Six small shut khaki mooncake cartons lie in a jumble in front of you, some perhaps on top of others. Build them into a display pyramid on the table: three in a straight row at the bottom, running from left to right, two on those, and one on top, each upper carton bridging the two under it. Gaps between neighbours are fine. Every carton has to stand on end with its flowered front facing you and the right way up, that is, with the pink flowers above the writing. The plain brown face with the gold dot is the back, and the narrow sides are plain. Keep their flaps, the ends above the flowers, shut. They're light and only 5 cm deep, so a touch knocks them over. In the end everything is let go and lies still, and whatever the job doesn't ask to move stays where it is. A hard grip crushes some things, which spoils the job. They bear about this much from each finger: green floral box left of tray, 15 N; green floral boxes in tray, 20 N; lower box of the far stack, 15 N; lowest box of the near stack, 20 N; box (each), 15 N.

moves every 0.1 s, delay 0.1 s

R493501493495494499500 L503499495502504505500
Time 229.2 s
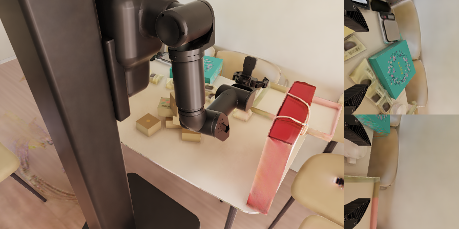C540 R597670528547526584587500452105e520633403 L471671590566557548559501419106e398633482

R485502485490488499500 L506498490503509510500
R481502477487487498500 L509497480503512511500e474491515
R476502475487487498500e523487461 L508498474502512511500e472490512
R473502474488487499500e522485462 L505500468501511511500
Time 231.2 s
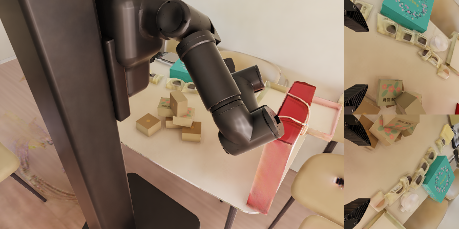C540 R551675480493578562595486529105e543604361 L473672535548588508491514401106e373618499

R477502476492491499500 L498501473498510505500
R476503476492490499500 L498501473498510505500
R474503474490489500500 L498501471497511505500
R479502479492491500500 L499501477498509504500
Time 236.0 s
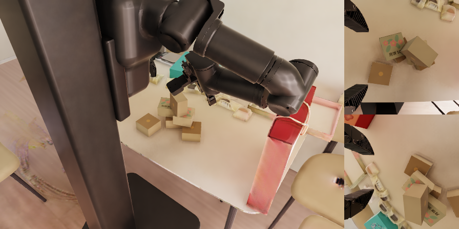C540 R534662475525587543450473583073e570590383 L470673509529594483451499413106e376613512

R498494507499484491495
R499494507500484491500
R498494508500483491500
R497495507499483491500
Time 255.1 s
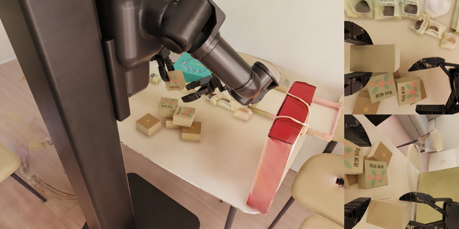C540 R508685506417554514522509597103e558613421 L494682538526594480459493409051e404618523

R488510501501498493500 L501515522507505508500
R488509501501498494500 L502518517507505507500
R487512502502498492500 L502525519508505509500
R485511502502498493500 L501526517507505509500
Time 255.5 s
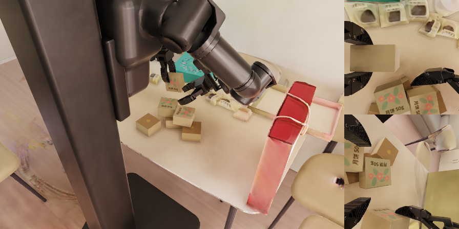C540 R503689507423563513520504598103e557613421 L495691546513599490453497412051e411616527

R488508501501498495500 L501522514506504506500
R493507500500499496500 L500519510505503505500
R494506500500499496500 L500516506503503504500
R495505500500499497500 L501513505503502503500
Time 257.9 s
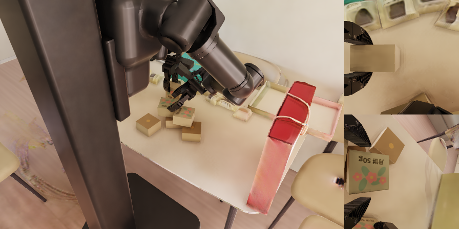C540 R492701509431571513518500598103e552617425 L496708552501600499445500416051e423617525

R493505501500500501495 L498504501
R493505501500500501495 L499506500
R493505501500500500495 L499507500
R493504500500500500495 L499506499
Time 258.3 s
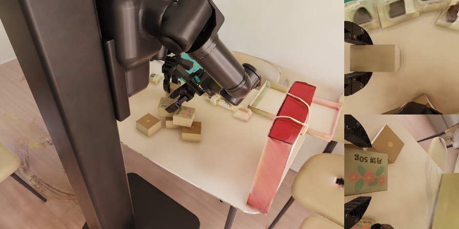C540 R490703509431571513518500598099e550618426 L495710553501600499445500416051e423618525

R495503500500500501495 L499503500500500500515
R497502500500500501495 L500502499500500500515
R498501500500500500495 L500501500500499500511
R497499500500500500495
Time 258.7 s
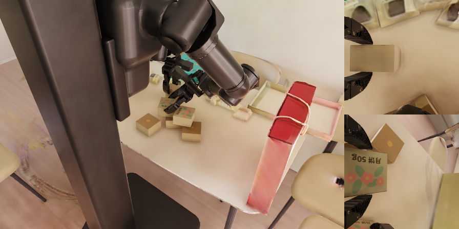C540 R489704509431571513519500598093e550618427 L496711553501600499445500416064e423618524

R497499500500500500495
R499500500500500500495
R500500500500500500495
R500500500500500500495
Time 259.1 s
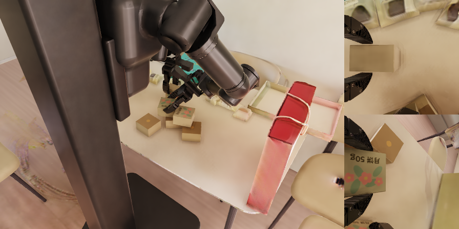C540 R488703509431571513519500598088e549618427 L495711553501600499445500416065e423618524

R500500500500500500495
R500500500500500500495
R500500500500500500495
R499485503500500500495 L499485500
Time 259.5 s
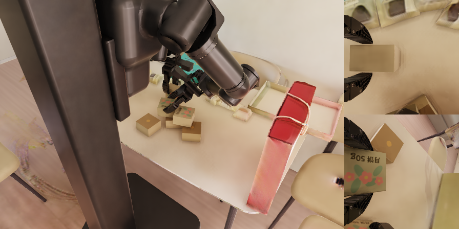C540 R488703509431571513519500598086e550618426 L495711553501600499446500416065e423618525

R498471506500500500508 L499470500
R499462509 L503462500498501499500
R501462509 L504463497495500499500
R514459503498497497500 L505465494490498498500
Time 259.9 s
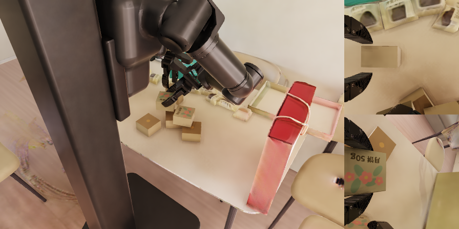C540 R487691511431571513519500598086e554615426 L495698551501600495446496416065e420615528

R527456497494495494500 L507466491485497496500
R536456497495495492500 L508468490484497495500
R535457495496495492500 L508469489484497496500
R533466492498496492500 L508475488486497497500
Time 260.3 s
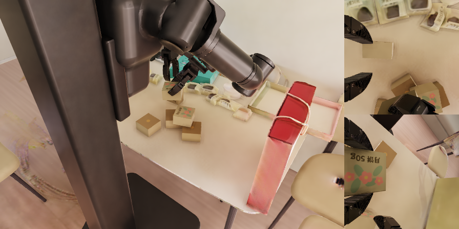C540 R498674508437578500511508599086e561607427 L497685545506596471450478416065e419612531

R531472492500497493500 L508480491488497497500
R528478491500497493500 L506483489489498497500e501492508
R529481489504498492500 L507484489489498497500e501491508
R530482486508498492500 L506484489488498498500
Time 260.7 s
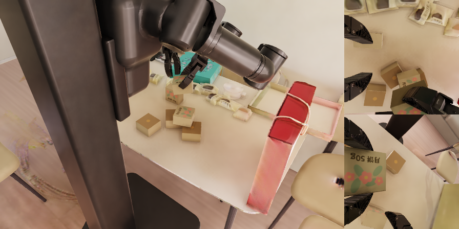C540 R509665504445584499507506600086e568600423 L500678541512589456452466419065e420610533

R528487486507499493500 L506487488489498498500
R522492488510500493500 L508486486488497497500
R520496487514501493500 L509484479484497497500e503496503
R515503484515502493500 L510486476483497497500e504496503
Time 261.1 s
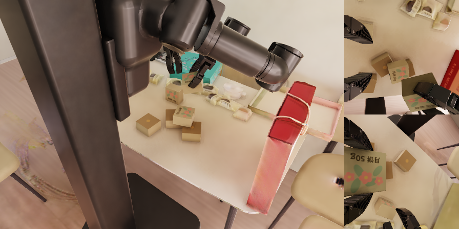C540 R519661499454588513507489599086e573594411 L503672533517577438453451426065e421609534

R509506486515503494500 L510487479484497497500
R502508487515503495500 L511490475483496497500
R500511489515504495500 L512491473483496497500
R495512490513503496500e493499469 L510494473484497497500e504504495
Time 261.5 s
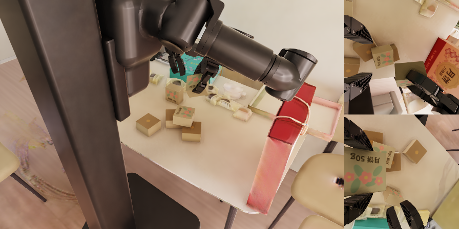C540 R522664497464585538511464593086e573591395 L508667523524559423454437437065e423610533

R494511491511503497500 L509496476486497498500e503502497
R494509493509503498500 L506499482490498499500
R496508494506502499500 L505499485492499498500
R496507496505502499500 L505499487493499498500
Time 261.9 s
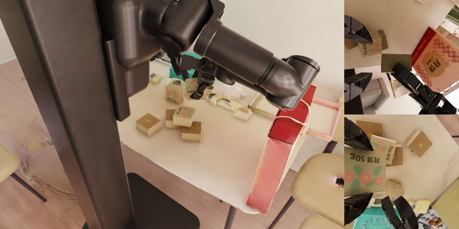C540 R520668495468580551513450586086e571591387 L511666515528545415454429447065e425612531

R498505497504502499500 L504500490494499499500
R497504496503501499500 L503499491495500499500e501498501
R500503498503501499500 L503499492496500499500e500497503
R499504498503502499500 L501501494497500500500
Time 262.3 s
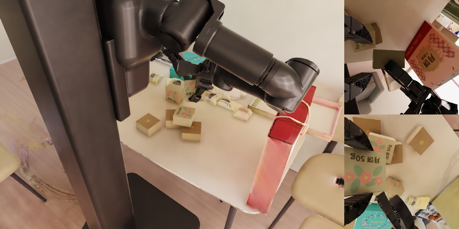C540 R519669495471577556513445582086e570591385 L513665511530538412454425452065e425613529

R499504498503502499500 L502501493497499499500
R498504497502501499500 L502500492497499499500
R500502498 L501499495
L501499499
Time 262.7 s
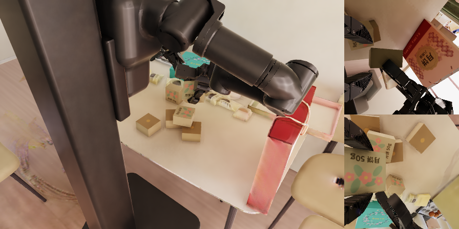C540 R518670495473576559514442580086e570592384 L513666509531534412454424454065e425614529

hold
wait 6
L503502493500501498500
L506504487500502497500
L506506484
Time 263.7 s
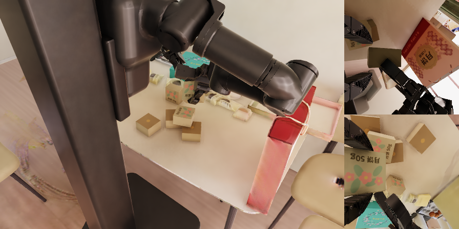C540 R518670494473576560514442580086e570592384 L515666506531533411451425455065e426615528

L504506485
L502506487
L502505489
L501504492
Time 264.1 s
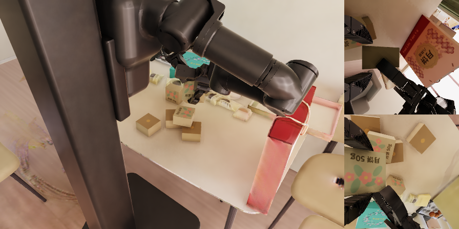C540 R518670494473576560514442580086e570592384 L516668502531533411451425455065e427616526

L501503492500500501495
L501504492500500501495
L501503491500500500495e499499501
L501503493e499499502
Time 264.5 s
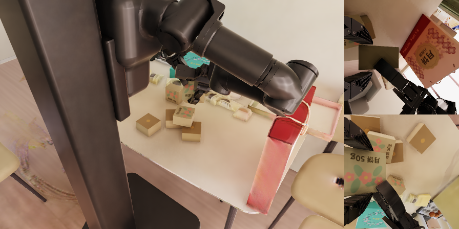C540 R518670494473576560514442580086e570592384 L518668498532533411451425455060e427617525

L499503497500501500495
L500502498500500500495
L499502499500500501495
L499501499500500501495
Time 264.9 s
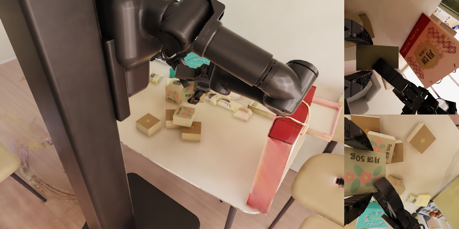C540 R518670494473576560514442580086e570592384 L518669498531533411451425455055e427617525

L499501499500500500495
L499501499500500500495
L499500499500500500495
L500499499500500500495
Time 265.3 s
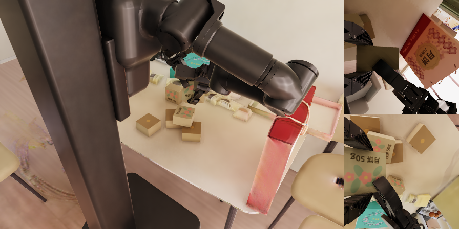C540 R518670494473576559514442580086e570592384 L517669498532534411451425454051e427617525

L500500499500500500495
L500500499500500500495
L500500499500500500508
R501500500500500500514
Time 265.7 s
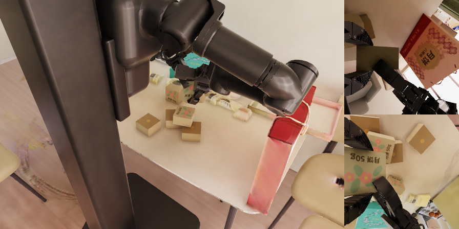C540 R518670494473576559514442580086e570591384 L517669498532534411452425454051e427617525

R501500500500500500513
R504488491500500500510
R507477483
R508474481499502501500
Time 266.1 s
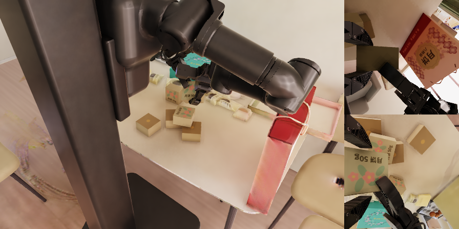C540 R520668492473576559514442580098e570589382 L517669498531533411451425455051e427617525

R505477482498504503500
R500486486497509505500 L500503504504500499500
R496495489495514506500 L500505508509500499500
R489502490496516508500 L500507511511500498500
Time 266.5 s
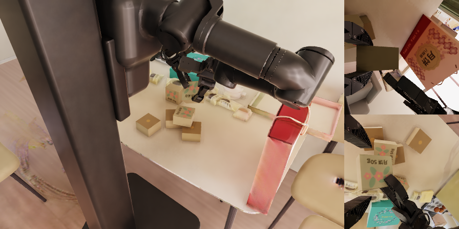C540 R522661485477578559529448580099e571581376 L518670499532538413451428450051e426617526

R487505491498516508500 L500507512511501498500
R485510490498516508500 L500507514511501498500
R485512491499516508500 L500506515511500498500
R484515492500516509500 L500507517510500498500
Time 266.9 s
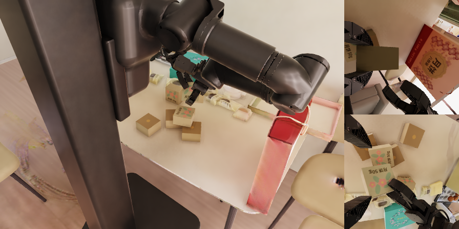C540 R519664482485576563553453570099e569585376 L518674505533551420449438440051e424615527

R485517493501516509500 L500508517510500498500
R486519493502516508500 L501510519511500498500
R487520493502517508500 L500510519511501498500
R486522493503517509500 L500510520511500498500
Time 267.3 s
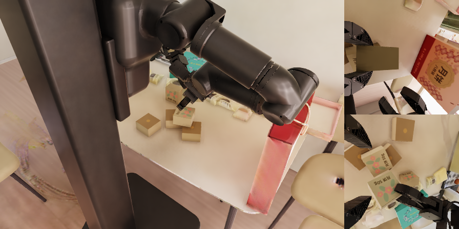C540 R515671480493573568574458553099e564593374 L518678512534561429448449431051e422614529

R487521495504516509500 L501510520511500497500
R488523494503515509500 L500511519511500498500
R489522496504516509500 L500513519511500498500
R490522497505516510500 L500513519510501498500
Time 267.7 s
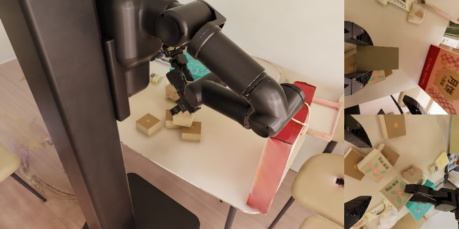C540 R512679479502567574588464530099e557600371 L518682520537571440447463424051e420614530

R490522497506515510500 L500514519510501498500
R493521498506515509500e473517489 L500516520511500498500
R493521498505515509500e471518491 L499517519511500498500
R495519499506516510500 L499519516510500499500
